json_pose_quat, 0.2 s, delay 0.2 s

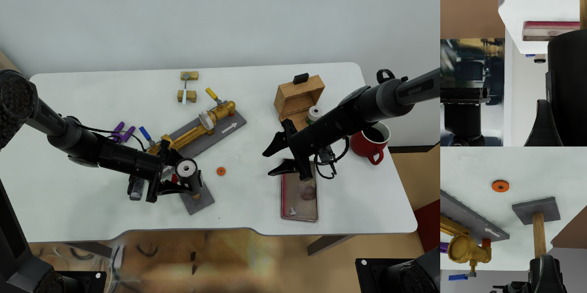R 261 -108 151, -9 66 -74, -99 -15 0, 45. L 232 87 146, -13 -87 -48, 99 -14 -2, 50. Camera -10 0 728, 48 2 -87, -3 -100 -3
{"right": {"position": [0.261, -0.108, 0.151], "rotation": [0.236, -0.707, 0.610, 0.271], "gripper": 0.045}, "left": {"position": [0.232, 0.087, 0.146], "rotation": [0.327, 0.645, 0.570, -0.390], "gripper": 0.050}}

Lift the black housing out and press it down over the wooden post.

{"right": {"position": [0.260, -0.108, 0.151], "rotation": [0.236, -0.706, 0.610, 0.271]}, "left": {"position": [0.236, 0.087, 0.132], "rotation": [0.328, 0.649, 0.566, -0.389], "gripper": 0.010}}
